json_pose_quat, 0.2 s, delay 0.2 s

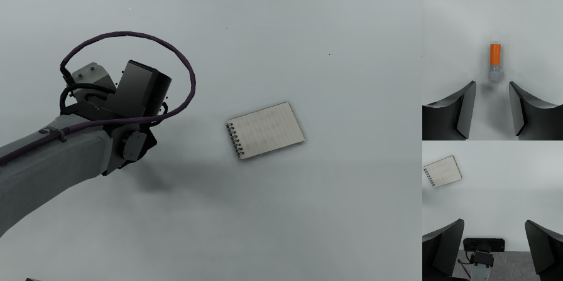R 283 -273 310, 47 1 -88, 1 -100 0, 87. L 290 176 31, 48 37 -80, 58 -81 -2, 47. Camera 0 1 702, 41 2 -91, 1 -100 -2
{"right": {"position": [0.283, -0.273, 0.310], "rotation": [0.003, -0.970, -0.003, -0.243], "gripper": 0.087}, "left": {"position": [0.290, 0.176, 0.031], "rotation": [0.109, -0.903, -0.288, -0.299], "gripper": 0.047}}

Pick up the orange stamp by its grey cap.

{"left": {"position": [0.298, 0.178, 0.022], "rotation": [0.102, -0.902, -0.287, -0.306], "gripper": 0.046}}
